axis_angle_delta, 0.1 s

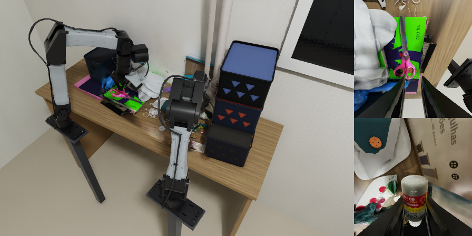R 403 -144 47, 41 15 -90, 91 -15 39, 35. L 267 189 123, -3 21 -98, -99 -13 0, 31. Camera -321 -546 869, 56 40 -73, 59 -81 1

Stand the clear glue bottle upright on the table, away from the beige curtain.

right position: -3.7 0.9 2.8; rotation: -0.86 -0.35 0.36 8.4; gripper: 2.2
left position: 0.0 0.0 0.0; gripper: 3.2
